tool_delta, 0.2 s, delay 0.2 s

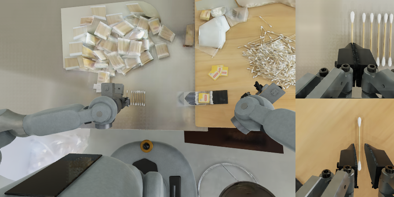R 297 820 169, 33 90 29, 66 0 -75, 14. L -251 866 210, 1 93 36, 100 0 -4, 4. Camera 850, -16 96 23, 99 17 0

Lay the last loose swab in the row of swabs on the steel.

R496503512499499500497 L499506513500500500496
